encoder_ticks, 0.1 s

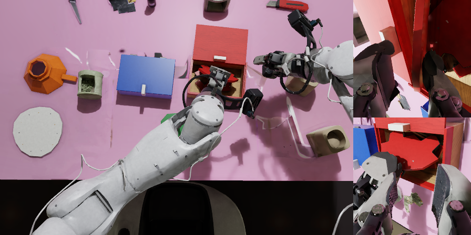R joints -33 -40 35 -77 19 19 55, 519 -216 144, 31 58 -75, -12 -76 -64, 35. L joints 54 -98 -35 -68 137 -34 -41, 501 -110 82, 70 -25 -67, -63 24 -74, 24. Camera 229 3 925, 17 0 -98, 2 -100 0
1669,1594,2443,1171,2259,2264,2672,35,2661,930,1644,1270,3604,1657,1578,24

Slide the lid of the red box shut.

1686,1574,2416,1129,2210,2325,2639,40,2699,953,1637,1172,3594,1617,1539,26
